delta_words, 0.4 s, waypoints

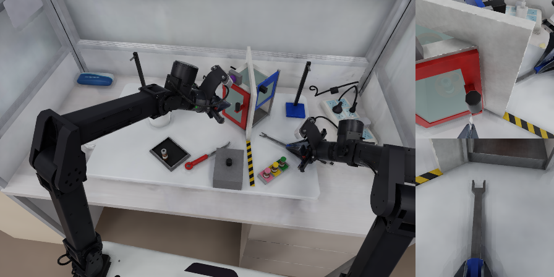R 254 696 513, -67 53 53, 61 -2 79, 12. L 43 551 563, 76 52 38, 45 -1 -89, 0. Camera 710, -2 78 62, 100 2 0

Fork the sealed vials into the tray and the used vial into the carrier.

R left 2 up 1 near 1 tipaway 0 close 12 L right 0 tipaway 0
